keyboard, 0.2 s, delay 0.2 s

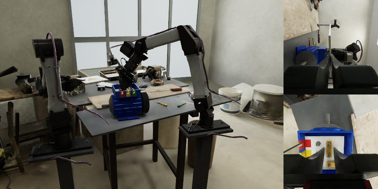R -101 330 1077, -61 77 -18, -26 1 96, 25. L -311 295 1087, 57 1 82, -1 -100 2, 4. Camera 484, 0 32 95, 100 0 0

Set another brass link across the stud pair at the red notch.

R> r3 w1 x25 L> x4
